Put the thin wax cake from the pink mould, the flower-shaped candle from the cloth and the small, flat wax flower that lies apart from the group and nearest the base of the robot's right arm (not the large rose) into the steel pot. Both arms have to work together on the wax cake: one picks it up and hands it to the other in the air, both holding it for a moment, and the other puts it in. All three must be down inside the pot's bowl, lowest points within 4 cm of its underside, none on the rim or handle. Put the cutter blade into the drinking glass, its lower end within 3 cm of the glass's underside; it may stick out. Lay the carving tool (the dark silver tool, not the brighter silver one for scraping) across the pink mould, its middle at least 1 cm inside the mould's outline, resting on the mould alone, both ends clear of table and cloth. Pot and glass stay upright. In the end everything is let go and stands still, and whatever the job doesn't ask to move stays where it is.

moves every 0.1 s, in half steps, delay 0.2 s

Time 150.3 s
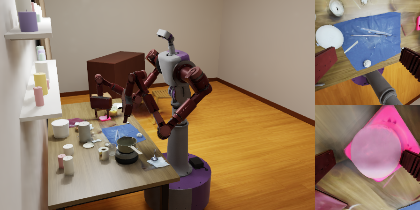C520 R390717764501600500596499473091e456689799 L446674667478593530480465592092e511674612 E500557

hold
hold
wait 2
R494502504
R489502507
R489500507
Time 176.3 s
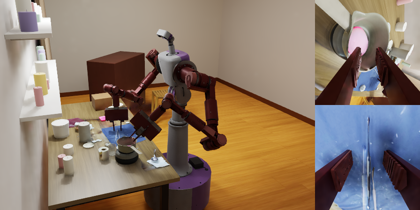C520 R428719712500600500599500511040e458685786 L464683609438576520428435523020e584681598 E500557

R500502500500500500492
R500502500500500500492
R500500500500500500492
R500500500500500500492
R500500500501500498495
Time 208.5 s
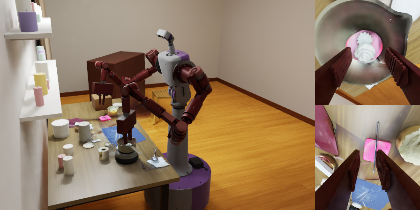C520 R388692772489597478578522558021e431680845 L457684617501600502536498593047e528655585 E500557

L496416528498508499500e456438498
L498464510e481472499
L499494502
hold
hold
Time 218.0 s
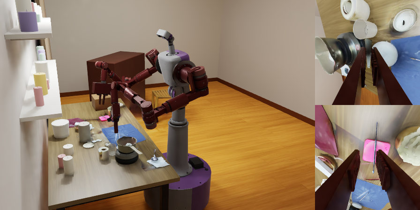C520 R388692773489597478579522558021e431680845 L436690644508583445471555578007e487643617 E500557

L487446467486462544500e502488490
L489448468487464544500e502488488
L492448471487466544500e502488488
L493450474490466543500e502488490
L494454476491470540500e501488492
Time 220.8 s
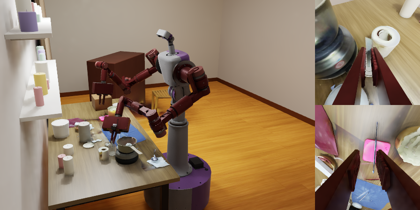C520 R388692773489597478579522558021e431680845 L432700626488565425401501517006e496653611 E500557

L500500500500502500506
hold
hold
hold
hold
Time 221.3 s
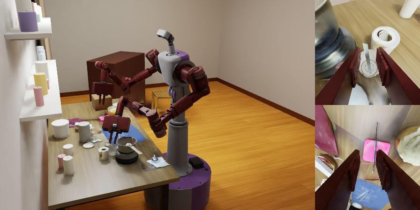C520 R388692773489597478579522558021e431680845 L432700626488565425401500517022e496652611 E500557

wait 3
L496476509504502501500e491478495
L496422528509506504500e475426482
L502382539511510506500e467388475
L506398528507510505500e477404481
L505452510e491456490
L502490501
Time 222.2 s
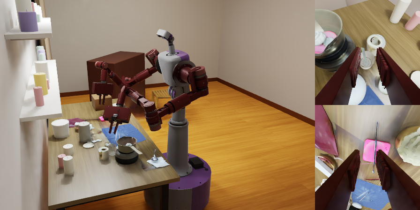C520 R388692773489597478579522558021e431680845 L432683632481568430403496522022e492639608 E500557

hold
hold
hold
hold
hold
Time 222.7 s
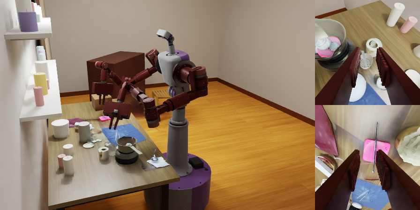C520 R388692773489597478579522558021e431680845 L432679632480568430403495523022e491634606 E500557

hold
hold
hold
hold
hold
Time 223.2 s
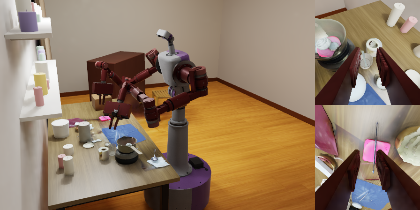C520 R388692773489597478579522558021e431680845 L432679632480568430403495523022e491634606 E500557

hold
hold
hold
hold
hold
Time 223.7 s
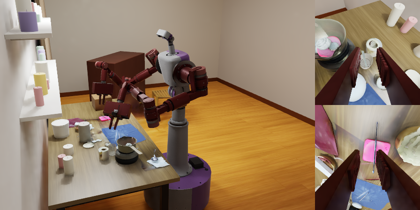C520 R388692773489597478579522558021e431680845 L432679632480568430403495523022e491634606 E500557

done
